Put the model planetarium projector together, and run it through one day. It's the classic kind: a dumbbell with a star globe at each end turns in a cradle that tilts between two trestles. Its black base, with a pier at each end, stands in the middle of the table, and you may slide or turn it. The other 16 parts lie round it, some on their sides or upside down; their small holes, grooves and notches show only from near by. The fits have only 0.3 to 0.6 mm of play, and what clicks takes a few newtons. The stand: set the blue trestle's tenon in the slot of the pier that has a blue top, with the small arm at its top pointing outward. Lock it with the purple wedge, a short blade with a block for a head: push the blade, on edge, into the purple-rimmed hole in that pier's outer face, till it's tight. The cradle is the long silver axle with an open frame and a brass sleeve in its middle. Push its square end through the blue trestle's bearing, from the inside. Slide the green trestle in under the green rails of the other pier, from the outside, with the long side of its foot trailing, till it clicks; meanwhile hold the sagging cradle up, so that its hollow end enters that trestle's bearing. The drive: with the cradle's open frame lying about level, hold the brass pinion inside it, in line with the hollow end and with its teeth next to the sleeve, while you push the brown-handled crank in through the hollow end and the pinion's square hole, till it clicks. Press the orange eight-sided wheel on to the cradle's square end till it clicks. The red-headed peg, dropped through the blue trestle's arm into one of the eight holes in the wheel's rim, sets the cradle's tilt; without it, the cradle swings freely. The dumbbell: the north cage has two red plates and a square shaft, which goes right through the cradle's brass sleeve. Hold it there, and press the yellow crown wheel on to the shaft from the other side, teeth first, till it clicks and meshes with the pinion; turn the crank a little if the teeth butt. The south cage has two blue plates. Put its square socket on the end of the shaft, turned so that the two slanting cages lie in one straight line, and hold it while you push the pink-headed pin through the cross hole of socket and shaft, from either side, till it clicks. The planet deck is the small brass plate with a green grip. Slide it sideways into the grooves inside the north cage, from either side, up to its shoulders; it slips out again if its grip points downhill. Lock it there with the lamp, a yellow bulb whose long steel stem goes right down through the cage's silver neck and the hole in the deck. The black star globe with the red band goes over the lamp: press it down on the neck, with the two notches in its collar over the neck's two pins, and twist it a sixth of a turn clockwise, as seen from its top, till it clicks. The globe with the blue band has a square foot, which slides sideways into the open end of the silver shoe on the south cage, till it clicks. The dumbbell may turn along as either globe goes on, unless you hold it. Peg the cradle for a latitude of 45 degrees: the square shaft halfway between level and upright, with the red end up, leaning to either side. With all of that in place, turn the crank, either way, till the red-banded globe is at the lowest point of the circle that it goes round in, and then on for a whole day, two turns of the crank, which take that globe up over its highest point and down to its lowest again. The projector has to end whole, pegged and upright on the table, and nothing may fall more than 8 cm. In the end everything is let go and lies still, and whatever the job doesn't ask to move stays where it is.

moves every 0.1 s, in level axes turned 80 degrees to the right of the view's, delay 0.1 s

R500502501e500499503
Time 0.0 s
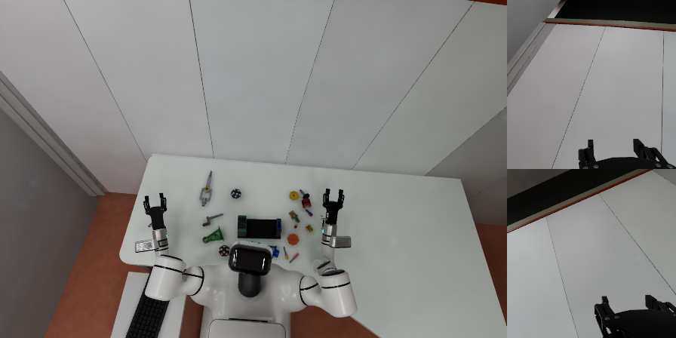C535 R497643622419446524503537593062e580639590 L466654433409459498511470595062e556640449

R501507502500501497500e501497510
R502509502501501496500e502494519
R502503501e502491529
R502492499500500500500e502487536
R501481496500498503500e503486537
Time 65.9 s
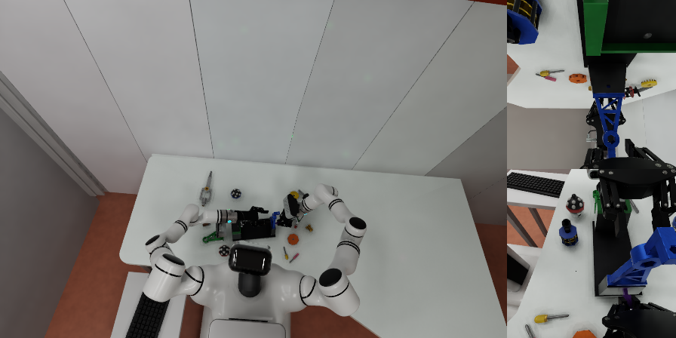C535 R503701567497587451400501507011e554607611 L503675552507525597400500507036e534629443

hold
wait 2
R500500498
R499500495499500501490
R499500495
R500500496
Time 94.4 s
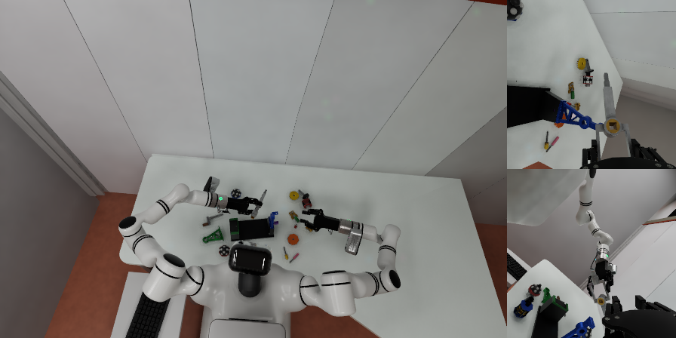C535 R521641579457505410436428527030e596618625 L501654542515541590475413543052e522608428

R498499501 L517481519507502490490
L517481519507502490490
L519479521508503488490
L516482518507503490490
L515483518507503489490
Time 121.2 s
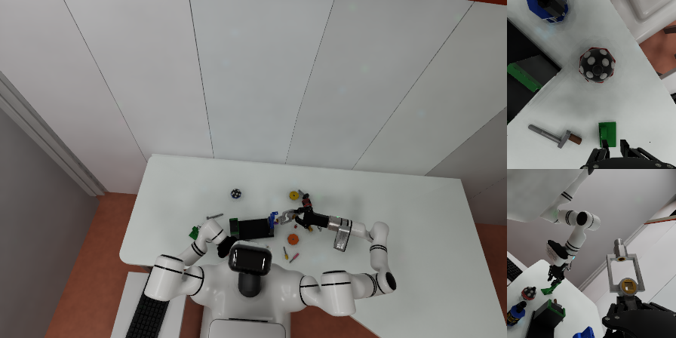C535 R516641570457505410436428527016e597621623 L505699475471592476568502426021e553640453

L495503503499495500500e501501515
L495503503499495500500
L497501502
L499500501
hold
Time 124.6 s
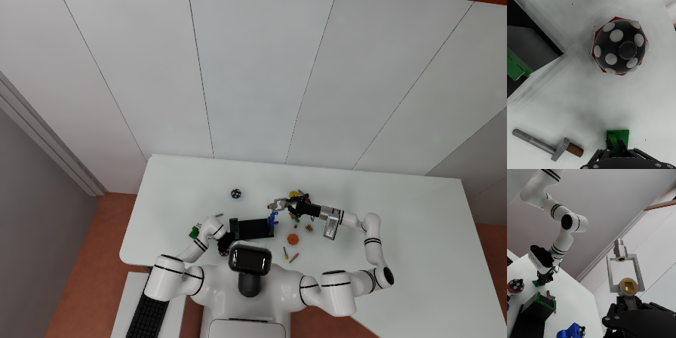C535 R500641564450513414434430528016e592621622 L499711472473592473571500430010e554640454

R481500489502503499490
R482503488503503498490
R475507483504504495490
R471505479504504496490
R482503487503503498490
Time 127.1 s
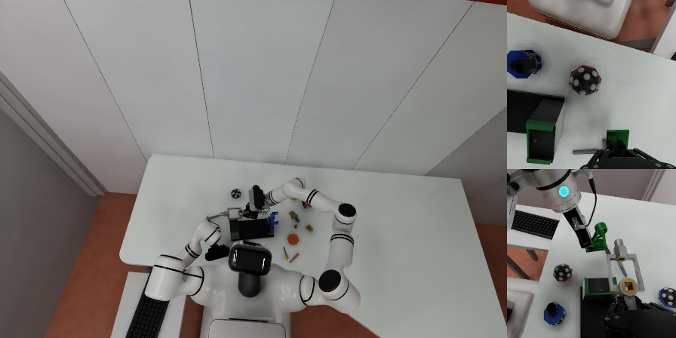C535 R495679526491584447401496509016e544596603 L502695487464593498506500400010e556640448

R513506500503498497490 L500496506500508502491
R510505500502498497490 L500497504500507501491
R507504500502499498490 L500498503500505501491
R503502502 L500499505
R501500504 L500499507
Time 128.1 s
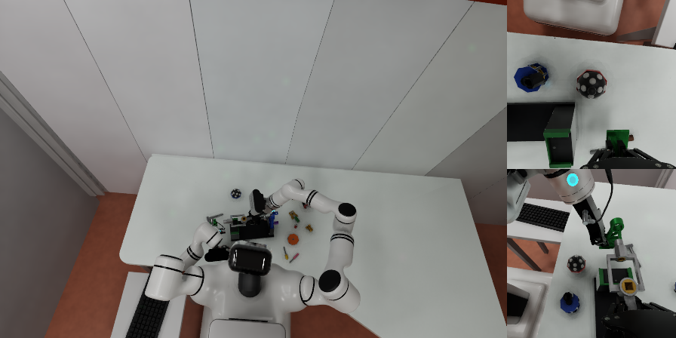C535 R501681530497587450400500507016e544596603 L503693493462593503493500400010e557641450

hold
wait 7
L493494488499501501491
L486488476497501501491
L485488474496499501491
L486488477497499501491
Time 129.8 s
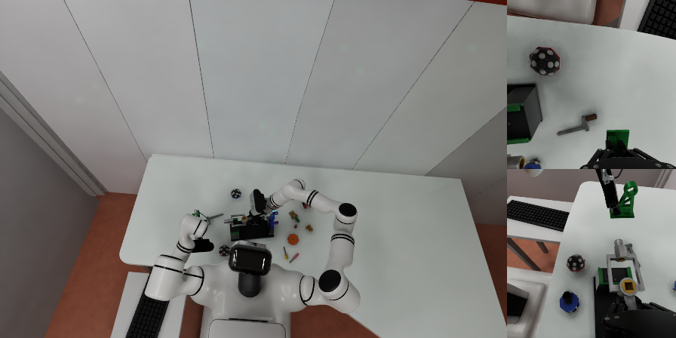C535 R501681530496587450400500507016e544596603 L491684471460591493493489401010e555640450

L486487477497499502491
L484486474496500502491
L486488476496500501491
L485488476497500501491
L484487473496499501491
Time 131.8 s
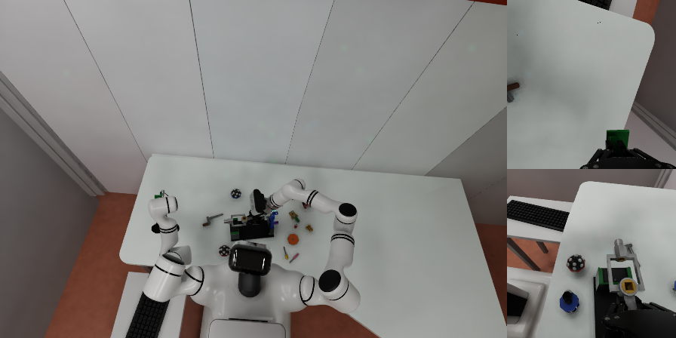C535 R501681530496587450400500507016e544596603 L472667437456587477495472404010e541636454

L498498498e500500507
L498499500e500501508
L498499502
hold
hold
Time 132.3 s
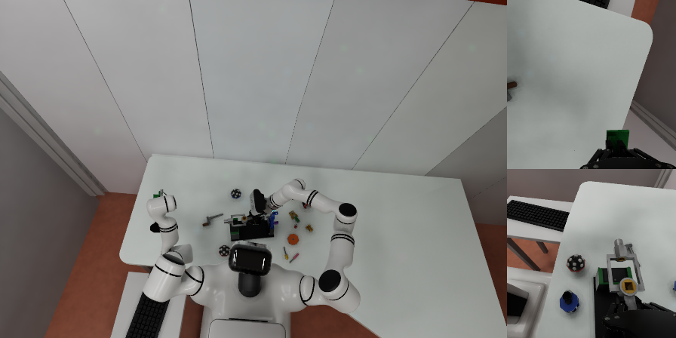C535 R501681530496587450400500507016e544596603 L471666437455587477495472404010e540636455

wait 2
Le502501501
L499500500e501501500
L498501499500498501491e501500500
L497501498501497501491e500500499
L497501498501497501491e499499499
L495500497501496501491e497499499
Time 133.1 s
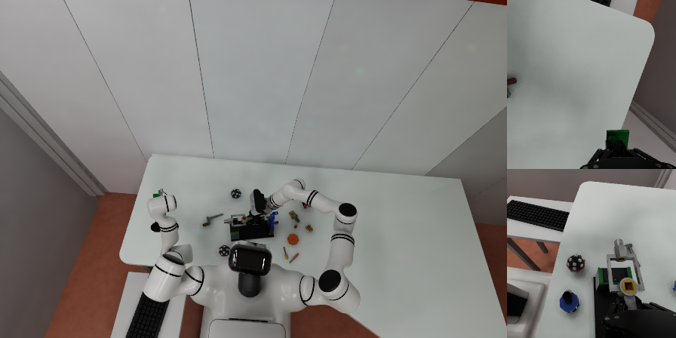C535 R501681530496587450400500507016e544596603 L470667436455586476498473404010e540635455

L494500497501495501491e496498498
L492500496502494502491e495497498
L491500496502494502491e495497498
L490500496503493502491e494497498
L489500496503493502491e493496497
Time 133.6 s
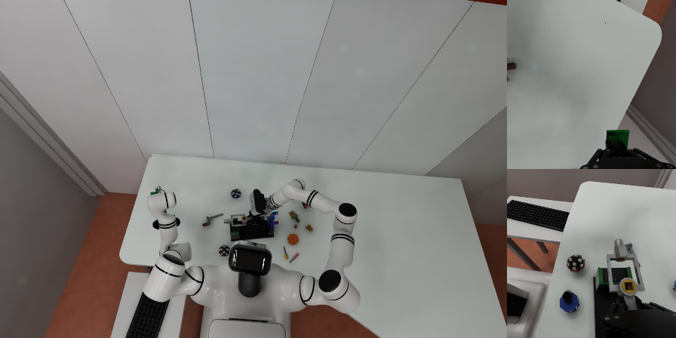C535 R501681530496587450400500507016e544596603 L466667434456586475510477403010e538634454

L489500495503492502491e493496497
L488500495503491502491e493496497
L487500494503490503491e493495497
L487500494503490503491e493496497
L487500494504490503491e493495497
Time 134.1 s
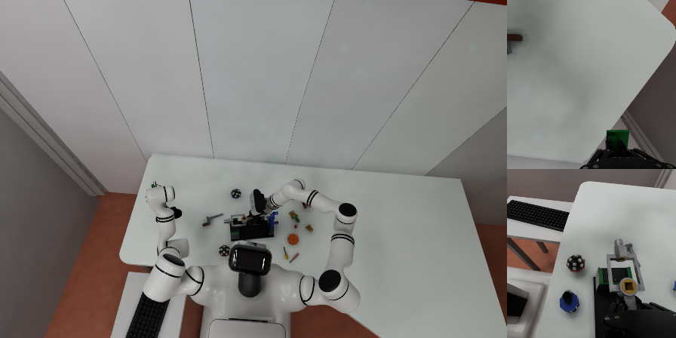C535 R501681530496587450400500507016e544596603 L460668432457586472528484405010e535632452

L485500493504489504491e492494497
L485500492504487504491e492494497
L485500492504487504491e491493497
L484499492504487505491e491493496
L484499491505486505491e491492496
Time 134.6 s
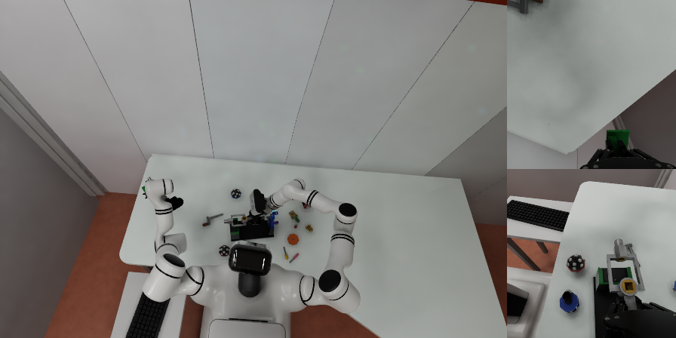C535 R501681530496587450400500507016e544596603 L453669428457585469552495414010e530629450

L484499491505486505491e490492497
L484499491505486505491e490491497
L484499490506485506491e491491496
L484499490506484506491e490490496
L484499489506483506491e490490497
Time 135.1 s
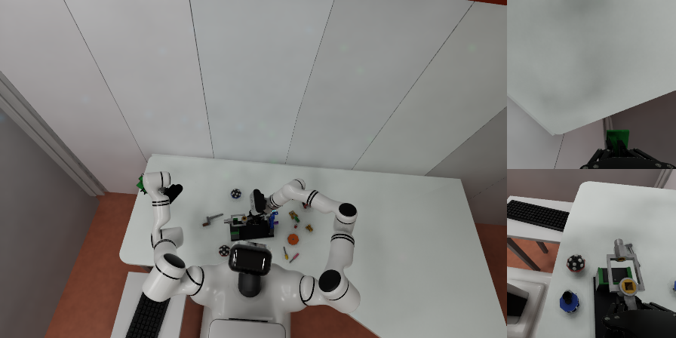C535 R501681530496587450400500507016e544596603 L445669423459584466574509433010e525624449

L484498490506483507491e490489497
L484498489506483507491e491489497
L485499488507483507491e490488497
L485497488507482508491e491488497
L486497488507481508491e491487497
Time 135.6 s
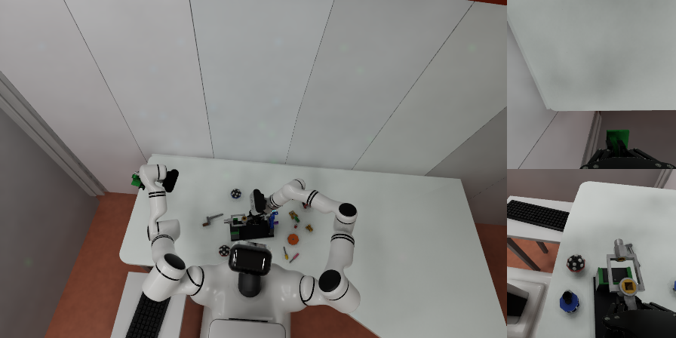C535 R501681530496587450400500507016e544596603 L437669417460584463589527465010e520618447

L486497488507482508491e490487497
L487497488508481509491e491486497
L488498488508480509491e491486497
L488497488508480509491e491484498
L489496488508480509491e491484498
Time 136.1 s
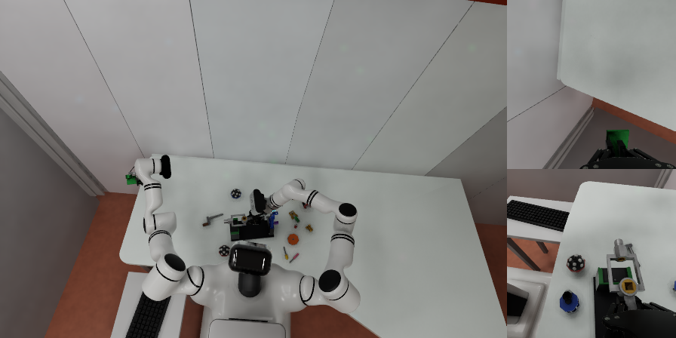C535 R501681530496587450400500507016e544596603 L431669410461583460589544505010e516611446

L490496488509480510491e491484498
L491497488509479510491e492484498
L492497487509479510491e492482498
L492496488509479510491e492481498
L494496489510478510491e492481498
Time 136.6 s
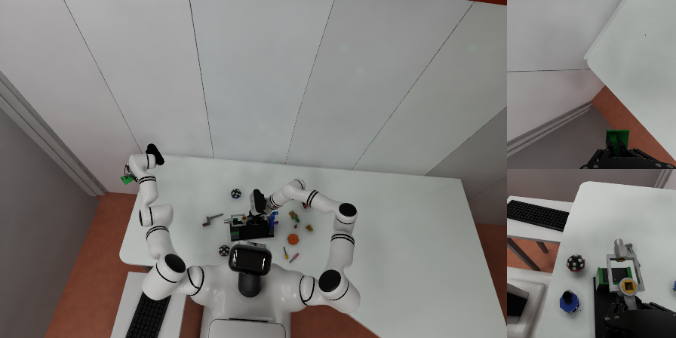C535 R501681530496587450400500507016e544596603 L428668404462583459569555547010e512603445

L495496490510479510491e493481499
L495496490510478511491e494482498
L497497490510478510491e495481498
L498496491510478510491e495481499
L499495492510477511491e497483498
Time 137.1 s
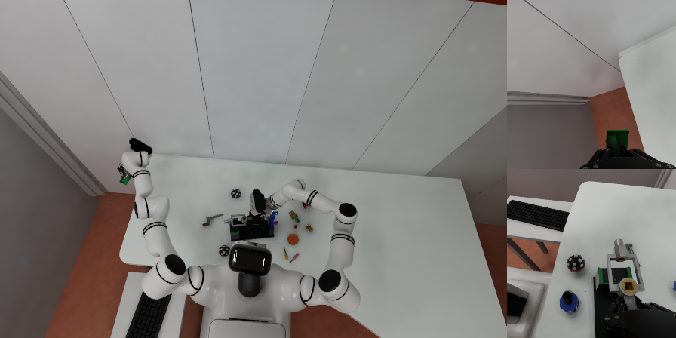C535 R501681530496587450400500507016e544596603 L426667399463584460530552580010e509593444

L500497492511478511491e498485498
L502499493511478510491e497481498
L504499493511476510491e496476500
L505499495511477510491e496471501
L505498497511478510491e496465502
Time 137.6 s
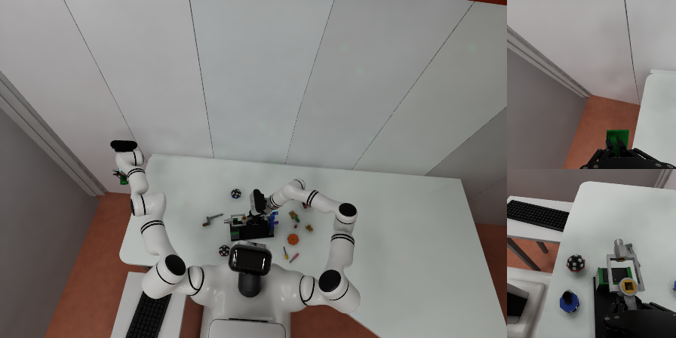C535 R501681530496587450400500507016e544596603 L427666396464585461482534592010e509591441

L508501497512477510491e495457503
L512505498512477509491e491438507
L512504499512477509491e488421510
L511503502512477509491e485406513
L512504503513477508491e483391514
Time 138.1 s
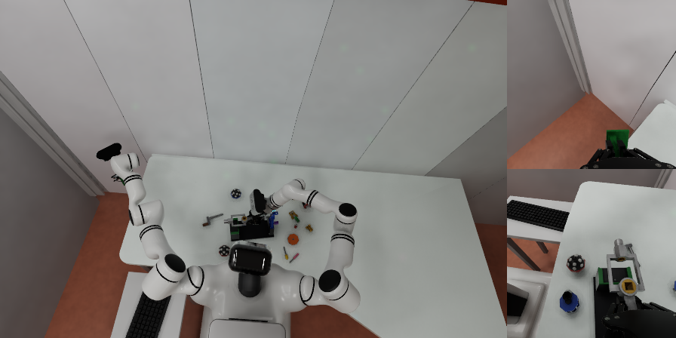C535 R501681530496587450400500507016e544596603 L431666395464586464438506579010e513600438

L512503504513478508491e481377515
L513503505512477508491e480366515
L514504506512477507491e479353515
L514504508513478507491e478340515
L514503509513478507491e477329514
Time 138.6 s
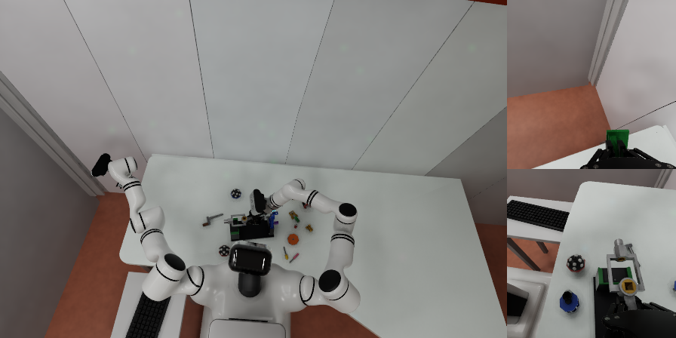C535 R501681530496587450400500507016e544596603 L437666398464588470412479543010e516607438

L515504510512479507491e476317513
L515504511512479506491e475305512
L516505512513479506491e474292510
L515503513513480506491e473281508
L516504518513479505491e477269492
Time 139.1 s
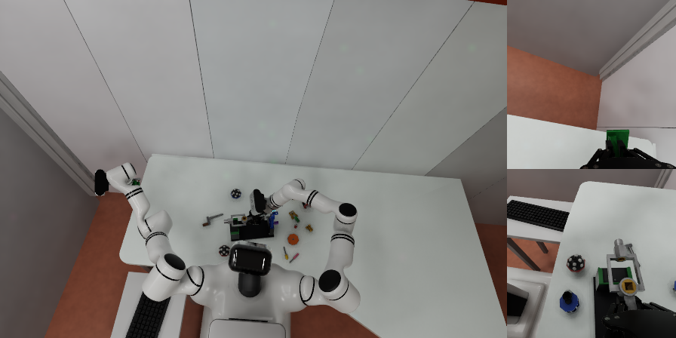C535 R501681530496587450400500507016e544596603 L444667401463589475408462501010e517613445

L517506525514478505491e489267464
L517505523513481504491e498266439
L514501517512481504491e499258427
L514502517512481504491e500250422
L515502517512482504491e501243418
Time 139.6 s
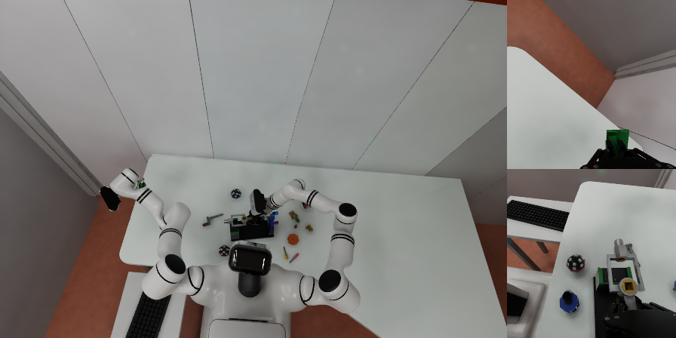C535 R501681530496587450400500507016e544596603 L452667411463591482420459456010e516614460

L516502517512483503491e502236413
L515502517511484502491e502228409
L514501518510484502491e502221406
L514500518510484502491e503216402
L514500518510486502491e503209397
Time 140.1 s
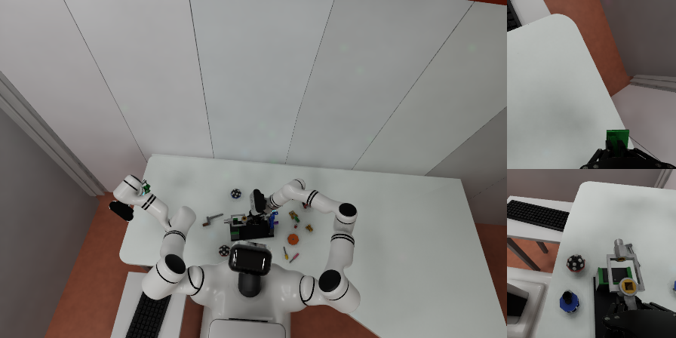C535 R501681530496587450400500507016e544596603 L459668420463592488441467426010e519618464

L513500517510486502491e504204392
L513500516510486501491e504199388
L513500516509488501491e504194384
L513500516508488501491e505190381
L512500515508489501491e505186378
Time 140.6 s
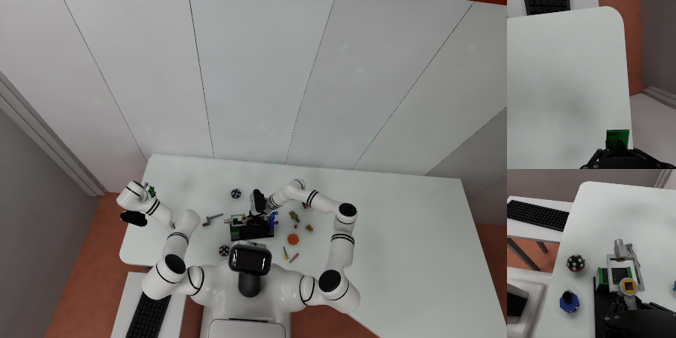C535 R501681530496587450400500507016e544596603 L466667428462592494463480409010e521620467

L511499514508490501491e505182374
L511499513507490500491e505178371
L510500512507491500491e505175369
L509499512506492500491e505173366
L509499510505492500491e506171364
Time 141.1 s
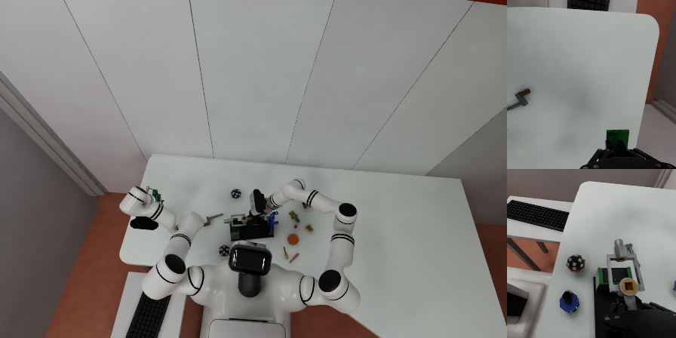C535 R501681530496587450400500507016e544596603 L471666434462592499481491402010e523622469

L508499510505493500491e506169362
L506499509505495500491e505167359
L505499508504496500491e505165357
L505500506503496500491e506165357
L505500505502497500491e506164356
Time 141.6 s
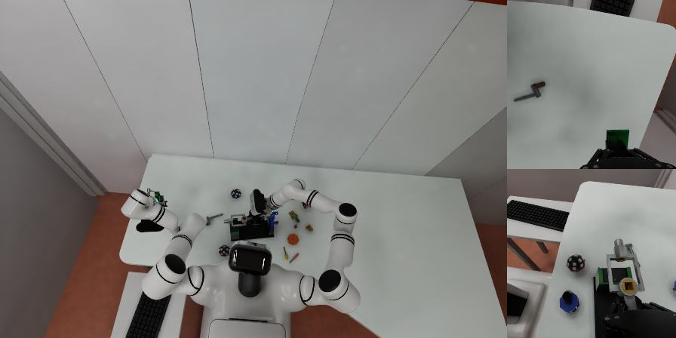C535 R501681530496587450400500507016e544596603 L474665438461592502491499400010e524623471

L503500504502498500491e505163354
L502500503e504162353
Le504162353
Le504162353
Le504162353
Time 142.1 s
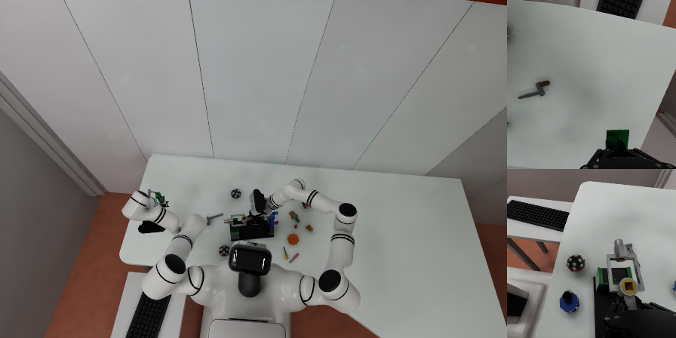C535 R501681530496587450400500507016e544596603 L475665439461592503493500400010e526624472

Le504162353
Le504162353
Le504162353
Le504162353
L499499499493504502491
L497497498487508504491
L497497499484509505491
L497497498484509505491e526520502
L498498499484510504491e533529476
L499499496484510504491
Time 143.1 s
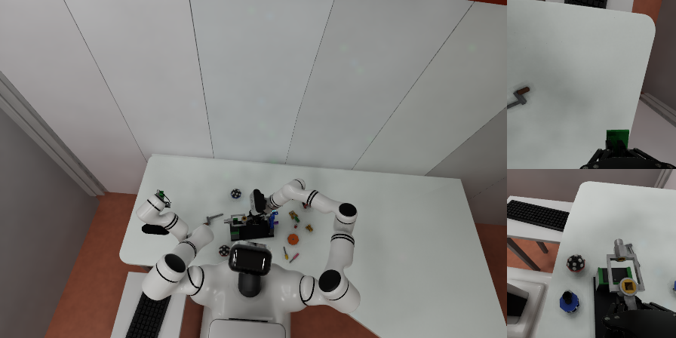C535 R501681530496587450400500507016e544596603 L472662439452586486479472406010e536631472

L501501495484510504491
L499499495484509505491
L499499496484510504491
L498498496483510504491
L497497496483509505491e529507479
